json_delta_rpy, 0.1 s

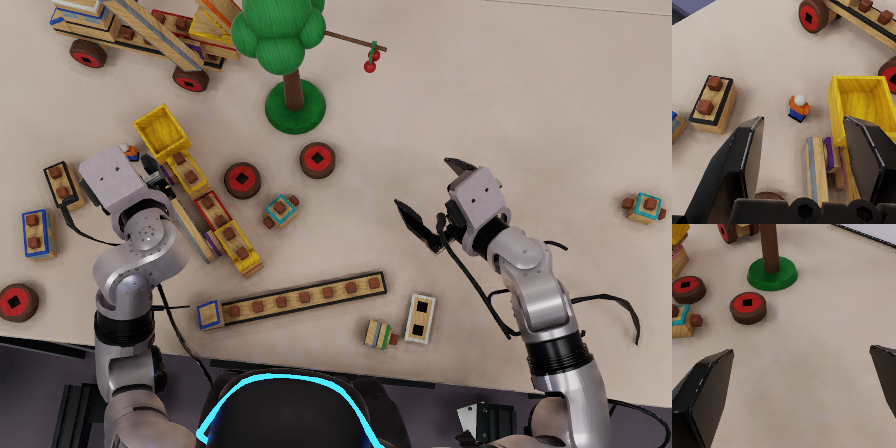R 361 -122 109, 65 65 -38, 71 -71 0, 80. L 345 260 123, 70 50 -51, 60 -80 5, 48. Camera 75 -31 917, 27 2 -96, 9 -100 0

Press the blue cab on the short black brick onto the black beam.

{"right": {"grip": 0.94}, "left": {"position": {"x": -4.1, "y": 8.1, "z": 0.8}, "rotation": {"roll": -0.9, "pitch": -0.2, "yaw": -0.9}, "grip": 0.57}}
